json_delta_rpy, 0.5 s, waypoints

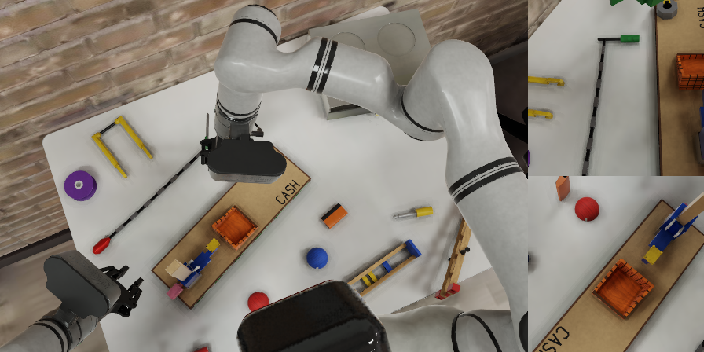R 372 -12 181, -5 18 -98, 40 90 15, 43. L 264 209 138, 31 -39 -87, -88 -47 -11, 25. Camera 116 27 990, 25 -11 -96, -39 -92 0

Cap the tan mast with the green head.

{"right": {"position": {"x": -68.7, "y": 76.5, "z": 90.6}, "rotation": {"roll": -1.2, "pitch": 11.1, "yaw": -25.3}, "grip": 0.00}, "left": {"position": {"x": 0.0, "y": -0.2, "z": 0.0}, "rotation": {"roll": -0.1, "pitch": 0.0, "yaw": 0.0}}}
